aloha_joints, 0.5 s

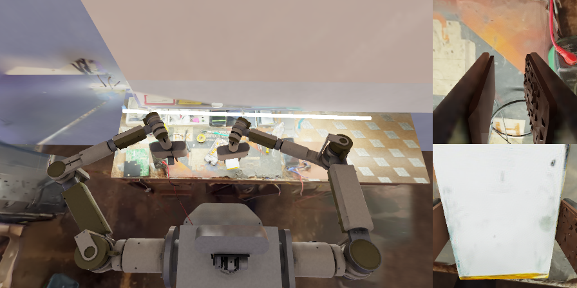R joints -17 88 -67 75 83 56, 444 -32 49, 1 0 -100, 17 -98 0, 67. L joints 6 51 -99 95 -87 -64, 414 248 143, 0 0 -100, -8 100 0, 17. Camera 39 23 1314, 36 2 -93, 2 -100 -1
[0.108, 0.893, -1.726, 1.659, -1.513, -1.121, 0.20, -0.294, 1.537, -1.166, 1.300, 1.447, 0.975, 0.79]

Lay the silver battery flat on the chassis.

[0.108, 0.893, -1.726, 1.659, -1.513, -1.121, 0.20, -0.297, 1.624, -1.044, 1.302, 1.440, 1.124, 0.66]
